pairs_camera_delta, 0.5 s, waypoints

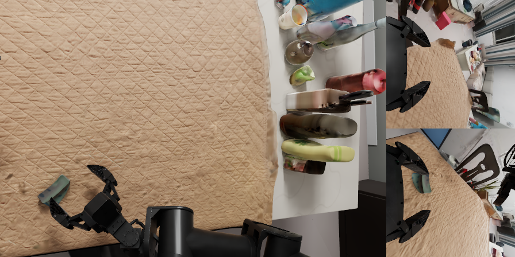R -315 133 732, -77 -48 42, 63 -65 41, 105. L -445 -191 562, 3 -78 63, 82 37 43, 105. Camera 851, 38 2 -93

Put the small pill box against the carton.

R: position x=-26 y=+31 z=-14 rotation rx=+11.5 ry=+2.8 rz=+1.1 | L: position x=+0 y=+0 z=+0
